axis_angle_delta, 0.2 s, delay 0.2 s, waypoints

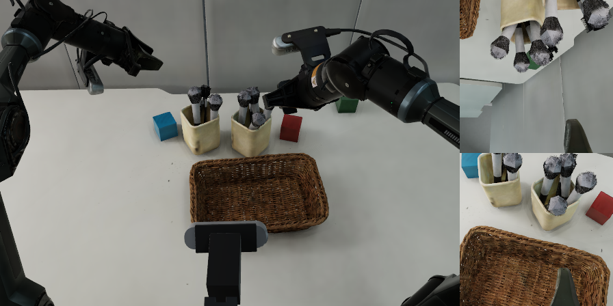R 339 -136 325, 61 19 -77, 31 -95 0, 50. L 480 143 311, 35 -68 -65, 90 44 2, 40. Camera -240 -1 834, 66 -2 -75, -3 -100 0

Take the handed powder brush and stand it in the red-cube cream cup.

right position: -4.4 -2.1 1.1; rotation: 0.35 -0.43 0.83 13.3
left position: 0.0 -0.1 0.0
